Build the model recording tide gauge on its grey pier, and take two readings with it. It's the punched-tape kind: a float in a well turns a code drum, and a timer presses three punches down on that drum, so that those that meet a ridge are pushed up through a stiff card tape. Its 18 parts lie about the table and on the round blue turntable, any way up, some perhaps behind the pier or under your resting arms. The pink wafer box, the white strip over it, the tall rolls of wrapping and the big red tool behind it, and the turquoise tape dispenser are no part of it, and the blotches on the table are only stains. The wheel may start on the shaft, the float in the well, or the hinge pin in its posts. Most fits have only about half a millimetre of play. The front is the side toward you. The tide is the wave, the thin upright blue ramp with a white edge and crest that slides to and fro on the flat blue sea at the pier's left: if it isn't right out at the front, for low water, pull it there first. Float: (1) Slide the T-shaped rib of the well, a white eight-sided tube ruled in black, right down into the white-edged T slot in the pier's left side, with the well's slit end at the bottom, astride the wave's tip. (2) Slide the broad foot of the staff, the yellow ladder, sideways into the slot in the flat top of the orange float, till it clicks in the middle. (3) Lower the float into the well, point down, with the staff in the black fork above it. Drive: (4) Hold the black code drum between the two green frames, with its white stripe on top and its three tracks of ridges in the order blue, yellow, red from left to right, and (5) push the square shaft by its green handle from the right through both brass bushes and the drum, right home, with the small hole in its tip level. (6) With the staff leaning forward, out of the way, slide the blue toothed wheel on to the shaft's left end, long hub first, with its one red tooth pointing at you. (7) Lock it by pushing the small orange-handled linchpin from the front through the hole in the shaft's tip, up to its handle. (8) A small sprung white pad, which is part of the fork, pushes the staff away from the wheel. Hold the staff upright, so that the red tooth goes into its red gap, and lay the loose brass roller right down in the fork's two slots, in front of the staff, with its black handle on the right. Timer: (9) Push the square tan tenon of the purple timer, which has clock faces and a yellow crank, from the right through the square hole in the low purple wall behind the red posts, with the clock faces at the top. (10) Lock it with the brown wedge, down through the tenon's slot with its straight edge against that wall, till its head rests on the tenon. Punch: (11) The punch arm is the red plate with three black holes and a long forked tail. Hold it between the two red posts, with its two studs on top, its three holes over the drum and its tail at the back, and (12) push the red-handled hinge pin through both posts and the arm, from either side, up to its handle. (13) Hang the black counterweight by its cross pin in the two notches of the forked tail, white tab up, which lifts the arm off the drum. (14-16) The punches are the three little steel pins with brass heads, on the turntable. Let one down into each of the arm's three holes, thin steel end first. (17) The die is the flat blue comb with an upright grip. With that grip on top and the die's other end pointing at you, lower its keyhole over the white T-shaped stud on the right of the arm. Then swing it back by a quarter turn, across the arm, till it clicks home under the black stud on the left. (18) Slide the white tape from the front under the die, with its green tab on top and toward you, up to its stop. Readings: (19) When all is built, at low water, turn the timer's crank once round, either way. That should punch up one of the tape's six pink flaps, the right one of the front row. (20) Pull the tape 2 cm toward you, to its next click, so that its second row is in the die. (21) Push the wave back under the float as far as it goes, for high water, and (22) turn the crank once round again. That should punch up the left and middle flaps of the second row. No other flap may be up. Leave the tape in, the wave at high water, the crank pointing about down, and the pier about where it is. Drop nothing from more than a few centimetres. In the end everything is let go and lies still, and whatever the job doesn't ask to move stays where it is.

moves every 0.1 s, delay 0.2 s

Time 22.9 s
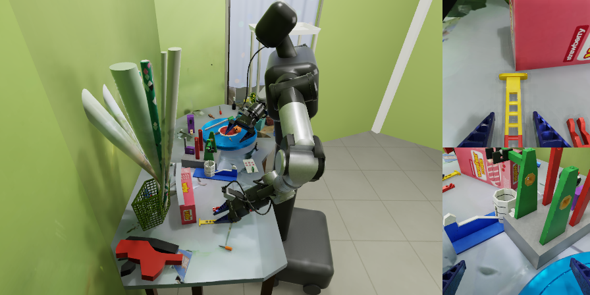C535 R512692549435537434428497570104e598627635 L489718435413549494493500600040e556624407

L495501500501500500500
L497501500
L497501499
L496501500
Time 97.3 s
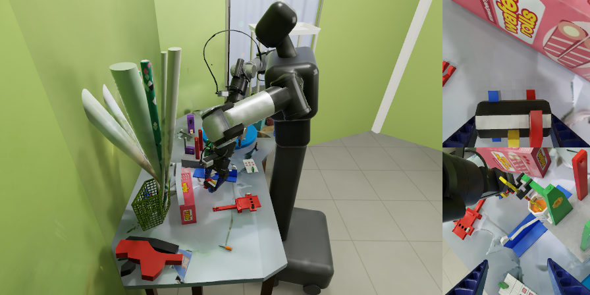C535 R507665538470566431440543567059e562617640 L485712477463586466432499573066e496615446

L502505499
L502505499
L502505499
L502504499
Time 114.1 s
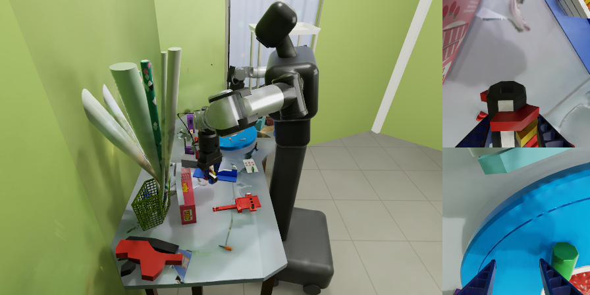C535 R511706626483597485564500423044e591629636 L488700478501600500573500568042e502593428

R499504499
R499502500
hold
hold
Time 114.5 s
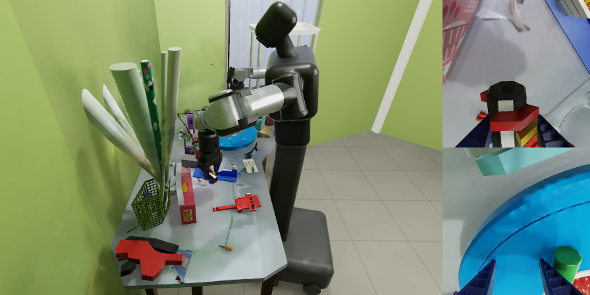C535 R511707626483597485564500423044e590629635 L488700478501600500573500568042e502593428

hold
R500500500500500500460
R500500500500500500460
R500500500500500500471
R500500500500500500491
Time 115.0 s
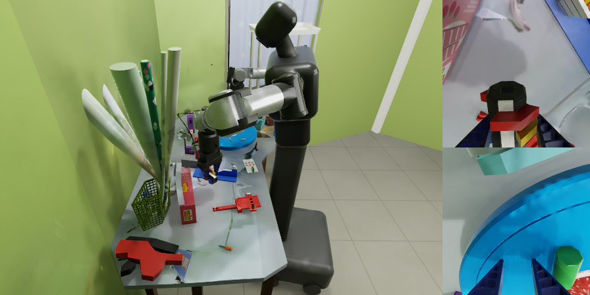C535 R511707626483597485564500423009e590629635 L488700478501600500573500568042e502593428

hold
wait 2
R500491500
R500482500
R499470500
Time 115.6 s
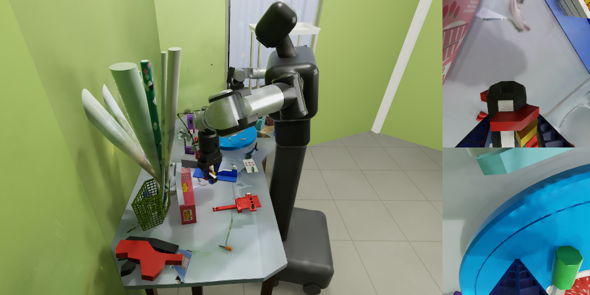C535 R511706626483597485564500423000e590628636 L488700478501600500573500568042e502593428

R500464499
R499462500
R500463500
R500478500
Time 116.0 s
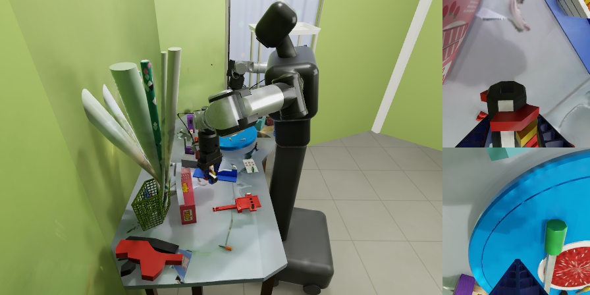C535 R511692626483597485564499423000e591624638 L488700478501600500573500568042e502593428

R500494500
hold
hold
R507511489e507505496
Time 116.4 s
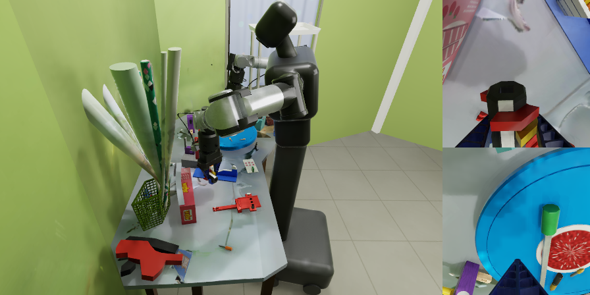C535 R511687626482597485564500423000e592622639 L488700478501600500573500568042e502593428

R518528470500498500500e518515489
R522531463e521516487
R513515477e512508493
R503503494
hold
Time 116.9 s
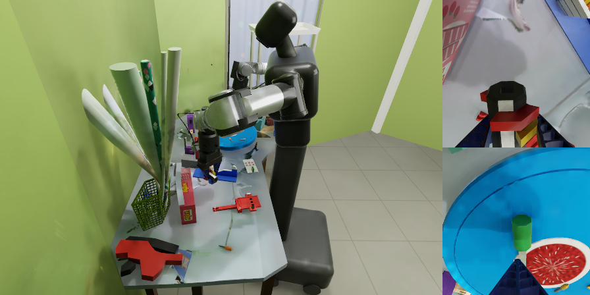C535 R517696616483597485565500424000e596625636 L488700478501600500573500568042e502593428

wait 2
R500500500499500501540
R500500500499500501540
R501500500500500500533
R500500500500500500513
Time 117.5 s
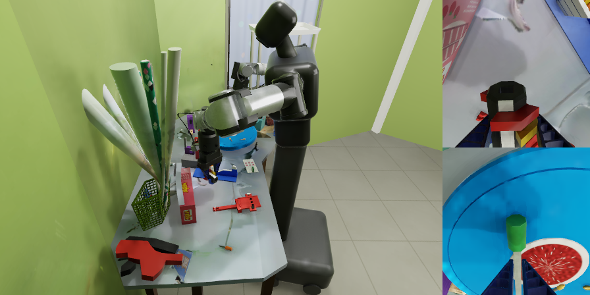C535 R517696616482597485566500424031e597626636 L488700478501600500573500568042e502593428

hold
hold
hold
hold
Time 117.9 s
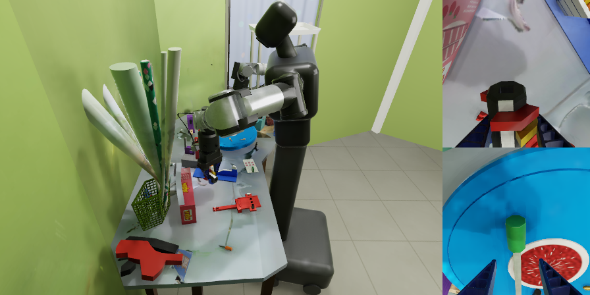C535 R517696616482597485566500424043e597626636 L488700478501600500573500568042e502593428

R499501500
R499503500
R499505499
R498505499500499499500
R498504500
R499504500
R500505499
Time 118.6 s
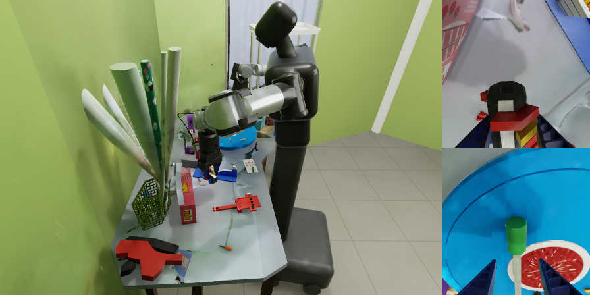C535 R516698616483597484566500425043e596627636 L488700478501600500573500568042e502593428

R499505500
R499505500
R499505499
R499505499
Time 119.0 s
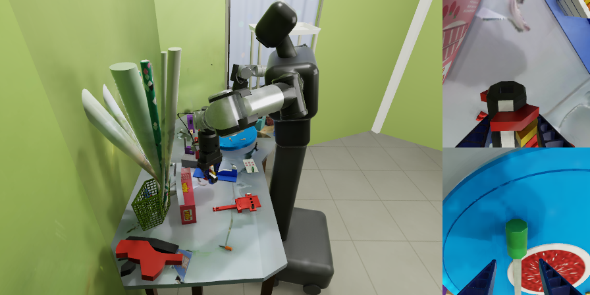C535 R516700616483597484566499425043e595627635 L488700478501600500573500568042e502593428

R499505500
R499504500
R499504500
R498504499
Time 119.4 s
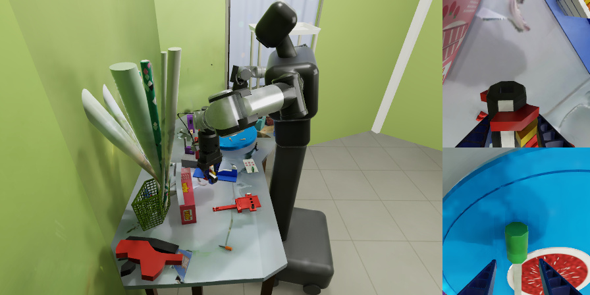C535 R516702615483597484566499425043e595628635 L488700478501600500573500568042e502593428

R499505499
R499505499
R499505500
R499505500
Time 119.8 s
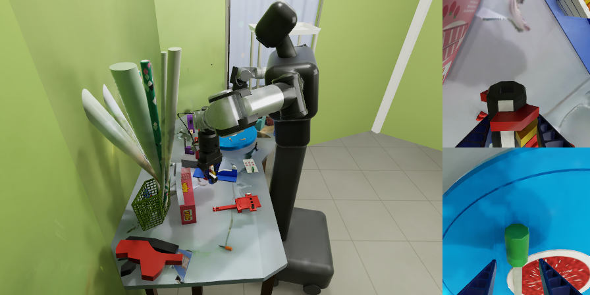C535 R515703615483597484566499425043e595629635 L488700478501600500573500568042e502593428

R499505500
R499505499
R499505499
R499504500
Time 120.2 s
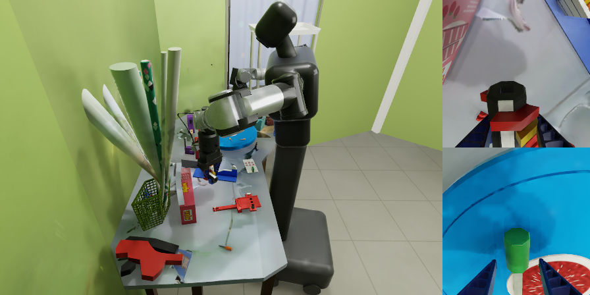C535 R515705615483597484566499425043e594630634 L488700478501600500573500568042e502593428

R499504500
R499505499
R499504499
hold
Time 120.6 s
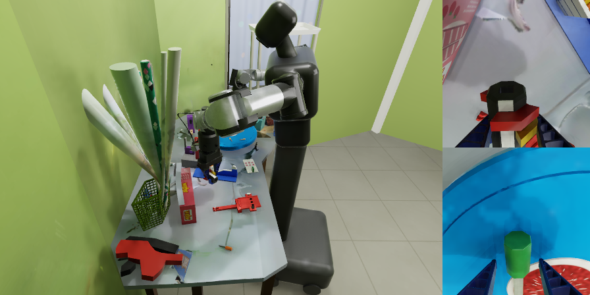C535 R515707614483597484566499425043e594631634 L488700478501600500573500568042e502593428

hold
hold
hold
R500500500501500500460
R500500500501500500460
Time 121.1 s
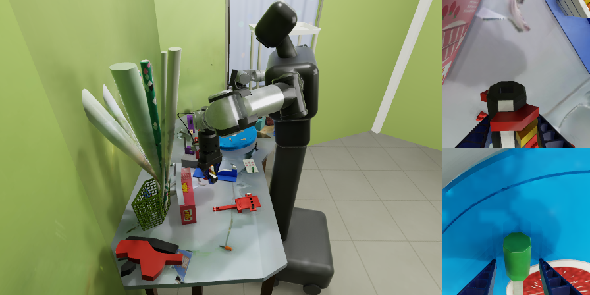C535 R514707614483597484566499425043e594631633 L488700478501600500573500568042e502593428

R500499499500500500471
R500500500500500500479
R500500500500500500479
R500500500500500500479
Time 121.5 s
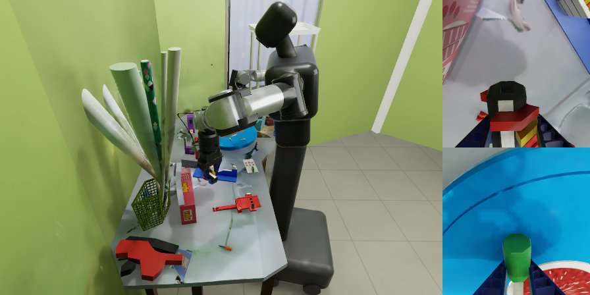C535 R514707615483597485566500425022e594631634 L488700478501600500573500568042e502593428

R500490500
R500481500
R499471501
R500465501
R499462501
R499463501
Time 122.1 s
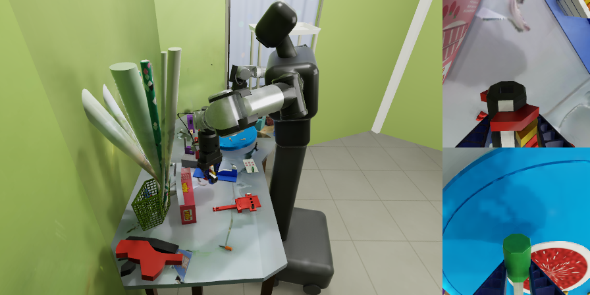C535 R515696614484597485566499425022e594627636 L488700478501600500573500568042e502593428

R499479501
R499493501
hold
hold
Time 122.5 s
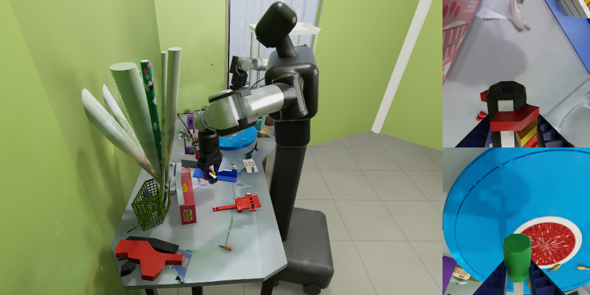C535 R514687614483597485566500425022e593623638 L488700478501600500573500568042e502593428

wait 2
L503498506500502499490e497500504
L512494521499508496490e489499517
L525488537497517493490e478498535
L535480543494524491490e474493551
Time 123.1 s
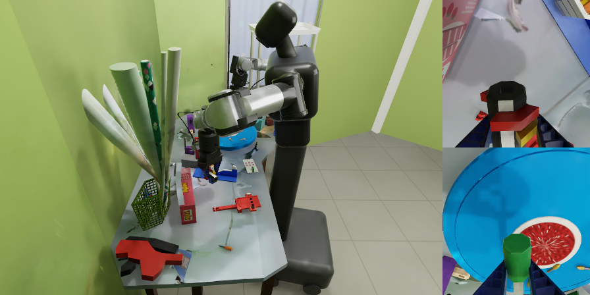C535 R515687614483597485566500425022e593623638 L490699481503600499576498565042e499592434

L541474537489529491490e474487564
L539470524485531493490e480482571
L534468509482531495490e489478571
L525470498482528498490e498477564
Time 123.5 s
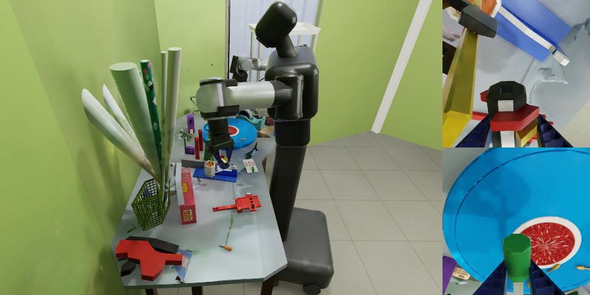C535 R515687614483597485566500425022e593623638 L506689496513597481595493532042e491588455

L515475493484522500490e503481551
L507484493489513501490e504488531
L502494497496505501490e502495513
L501499499
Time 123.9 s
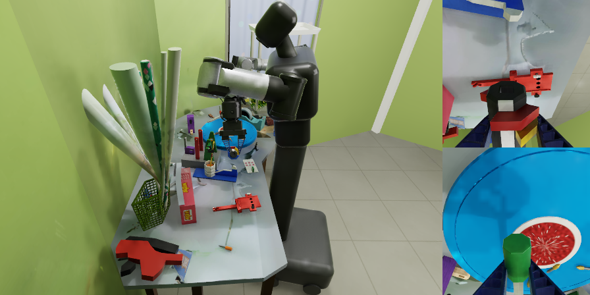C535 R515687614483597485566500425022e593623638 L514678494505590457600496502042e490581476

hold
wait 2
L496506512504502499490e499505500
L486520544514506498490e497518500
L475531578525510498490e496533499
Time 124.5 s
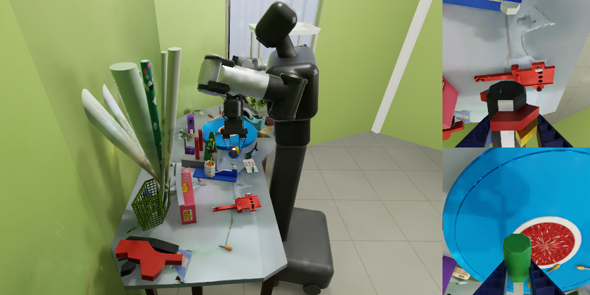C535 R515687614483597485566500425022e593623638 L513679495504591458600495500042e490583477

L468530590530510500490e496540497
L466522579526507501490e498537496
L476513550516504501490e500526498
L489505520507501501490e500511499
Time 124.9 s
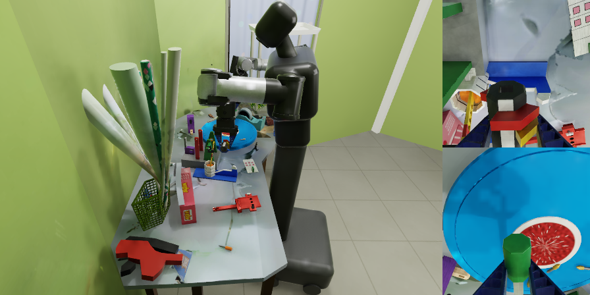C535 R515687614483597485566500425022e593623638 L500690529500600494598499483042e489593477

L499501504
hold
hold
hold
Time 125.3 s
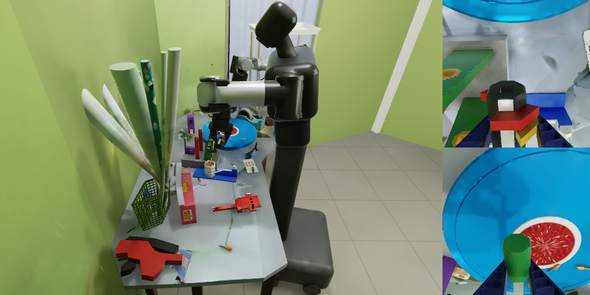C535 R515687614483597485566500425022e593623639 L498691533499600500598501482042e489598476

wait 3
R497502497499498500490e497501500
R490505490498492500490e487503501
R481508481497485501490e474504502
R475509474496479501490e464504502
R473509473496475501490e457502501
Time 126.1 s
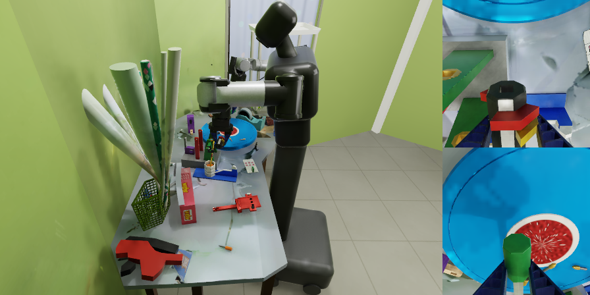C535 R511689610485597481575499434022e587623639 L498691534499600501598501482042e489598476

R472509475498474502490e454498499
R474508480500476502490e456494498
R477505486501479501490e460491497
R481503493502484501490e468491497
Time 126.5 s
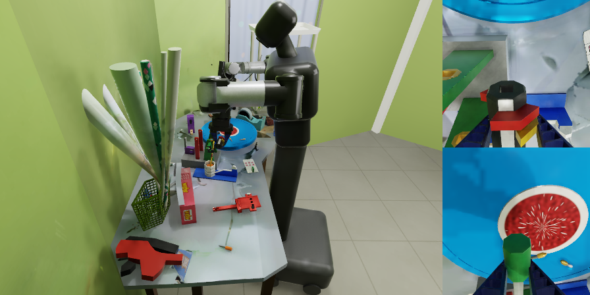C535 R500692600491596473594499467022e571623639 L498691534499600501598501482042e489598476

R488502497501490501490e481493498
R495501499500496500490e492497499
hold
hold
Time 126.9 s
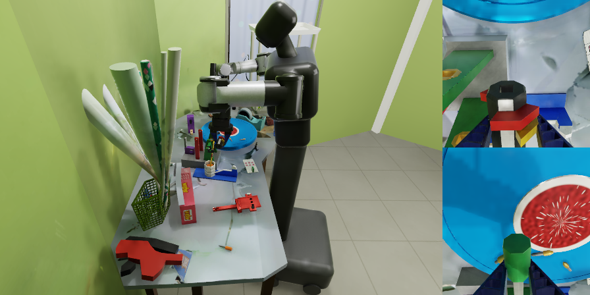C535 R495693598495596473598500482022e562620638 L498691534499600501598501482042e489598476

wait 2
L498500500
L497501500
L496501500
L496501500
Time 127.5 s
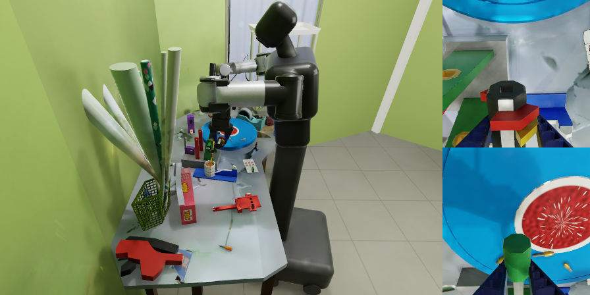C535 R495693598495596473598500482022e561620638 L497691534499600501598501482042e489598476

L496501500
L497500500
L497500500
L496501500
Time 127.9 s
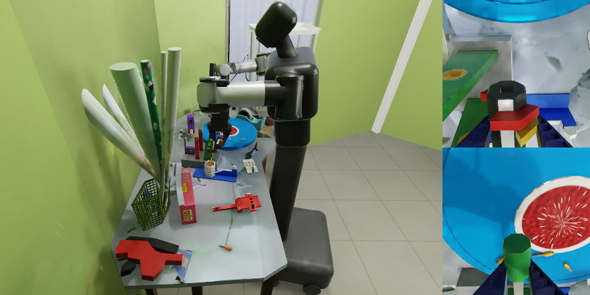C535 R495693598495596473598500482022e561620638 L496692534499600501598501482042e489598476

L496501500
L497501500
L497501500
hold
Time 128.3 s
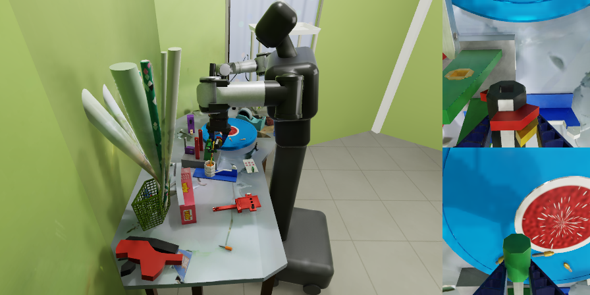C535 R495693598495596473598500482022e561620638 L494692534499600501598501482042e489598476

L498500500
L498500500
L497501501
L497501501
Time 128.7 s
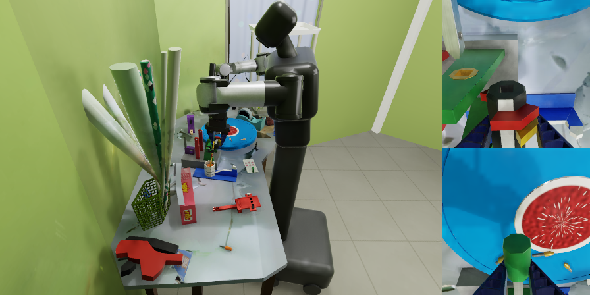C535 R495693598495596473598500482022e561620638 L494692534499600501598501482042e489598476

L497501501
hold
L499500501
L498501501
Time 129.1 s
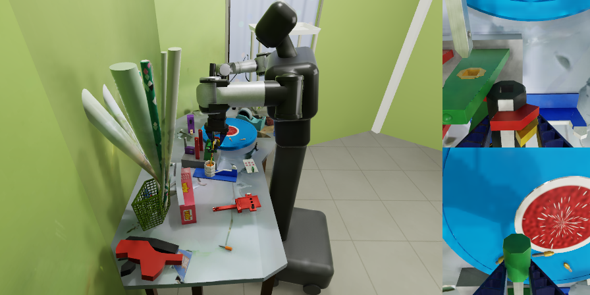C535 R495693598495596473598500482022e561620638 L492692534499600501598501482042e489598476

L498501501
L498501501
L497501501
hold
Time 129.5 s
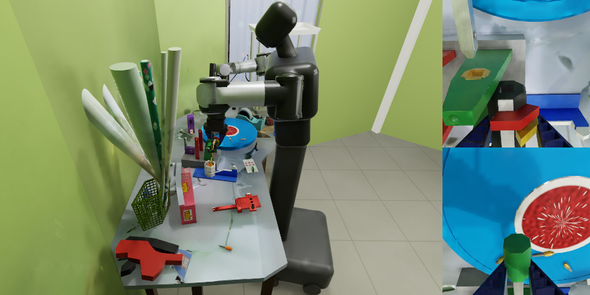C535 R495693598495596473598500482022e561620638 L491692534499600501598501482042e489599476

L499501500
L498501500
L497501501
L497501501
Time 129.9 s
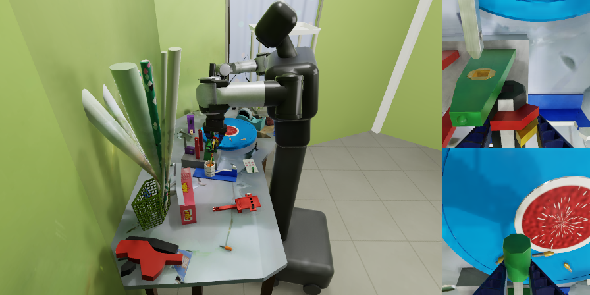C535 R495693598495596473598500482022e561620638 L490693535499600501598501482042e489599476

L498501500
hold
L499501500
L498501500
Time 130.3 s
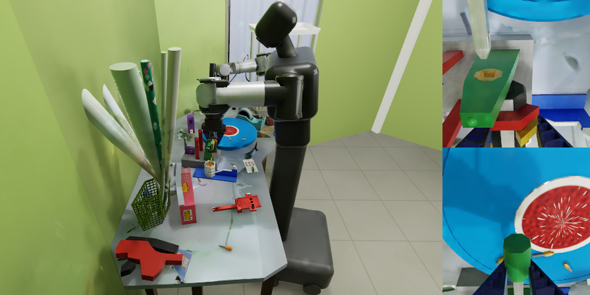C535 R495693598495596473598500482022e561620638 L489693535499600501598501482042e489599477

L497501501
L497501501
L498501500
L499500500
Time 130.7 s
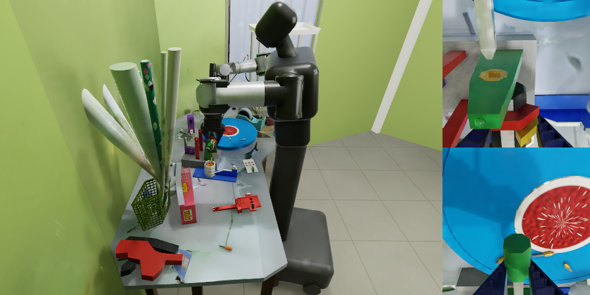C535 R495693598495596473598500482022e561620638 L487693535499600501598501482042e489599477

L498501500
L497501500
L498501500
L498501500
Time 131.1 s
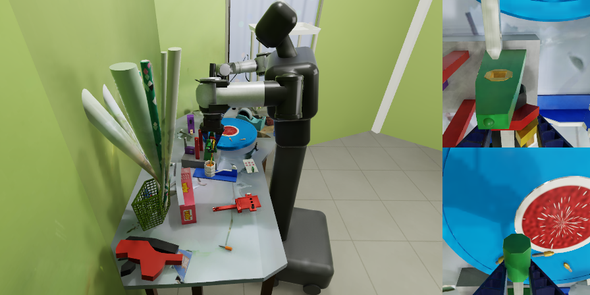C535 R495693598495596473598500482022e561620638 L486693535499600501598501482042e489599477

L497501500
L498501500
hold
hold
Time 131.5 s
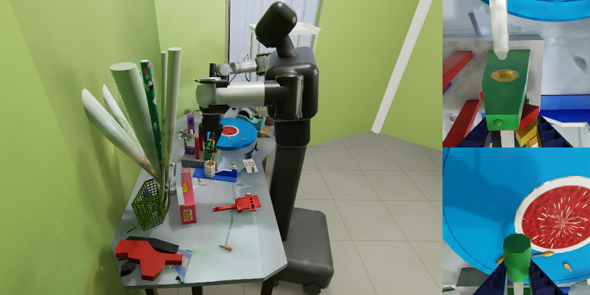C535 R495693598495596473598500482022e561620638 L485693536499600501598501482042e489599477

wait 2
R500500498501500500490
R500500496502500500490
R500500496
R500500498
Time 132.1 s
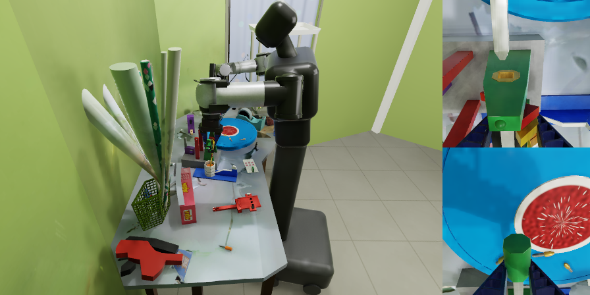C535 R495693597495596474598500482022e561620638 L485693536499600501598501482042e489599477

hold
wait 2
R500500498
R500500497
R500500496
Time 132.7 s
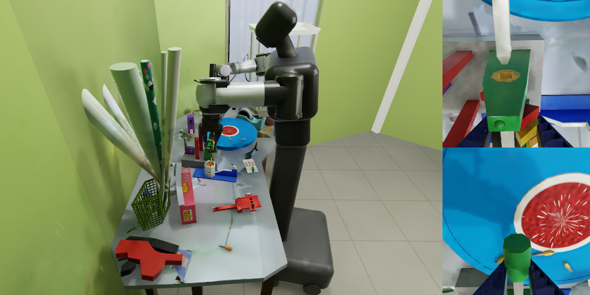C535 R495693596495597475598500482022e560620638 L485693535499600501598501482042e489599477

R499500496
R499500497
R499500498
R500500497
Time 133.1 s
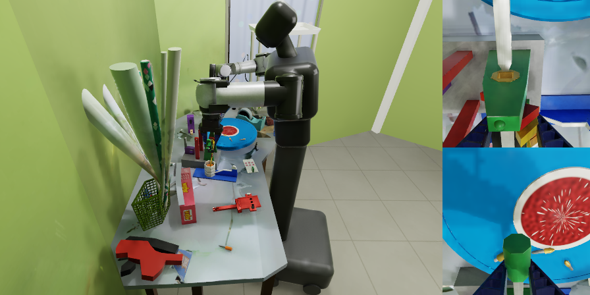C535 R495693595495597475598500482022e560621637 L485693535499600501598501482042e489599477

R500500496
R499500496
R499500496
R499500496
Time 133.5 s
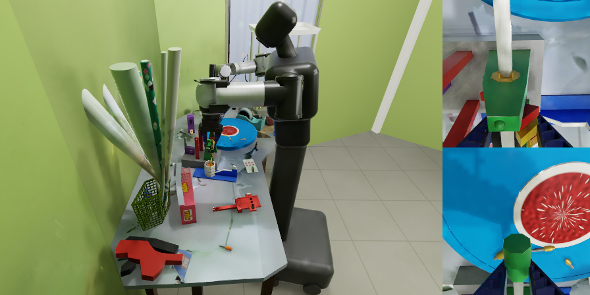C535 R495693594495597475598500482022e559621637 L485693535499600501598501482042e489599477

R499500496
R499500496
R500500496
R500499497
